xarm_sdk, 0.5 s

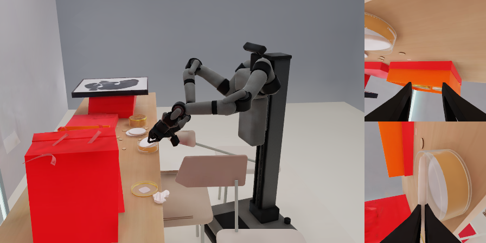R 520 -87 64, 93 5 -36, -36 -1 -93, 4. L 599 94 132, 44 -51 -74, 62 77 -16, 35. Camera 992 1643 804, -32 -88 -34, -94 34 0
right.set_servo_cartesian([520.3, -86.5, 63.9, -111.4, 0.4, -87.0])
right.set_gripper_position(35)
left.set_servo_cartesian([599.5, 94.2, 132.0, -167.8, 40.5, 149.1])
left.set_gripper_position(329)

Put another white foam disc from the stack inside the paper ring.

right.set_servo_cartesian([523.7, -87.9, 60.1, -111.1, 0.2, -86.7])
right.set_gripper_position(176)
left.set_gripper_position(342)
